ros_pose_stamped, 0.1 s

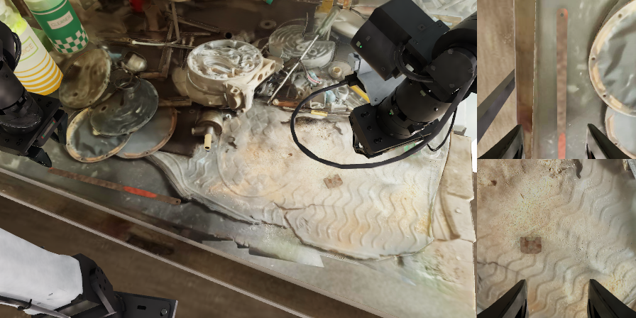R 288 -60 134, 25 13 -96, 45 -89 0, 42. L 232 471 117, 0 8 -100, 99 -15 -1, 45. Camera -36 69 576, 52 14 -84, 14 -99 -7
right_pose: {position: {x: 0.2880, y: -0.0600, z: 0.1344}, orientation: {x: -0.962, y: -0.231, z: -0.140, w: 0.032}}
right_gripper: {position: 0.0424}
left_pose: {position: {x: 0.2321, y: 0.4711, z: 0.1168}, orientation: {x: -0.756, y: -0.653, z: -0.027, w: 0.030}}
left_gripper: {position: 0.0447}

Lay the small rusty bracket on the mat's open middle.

finished: true
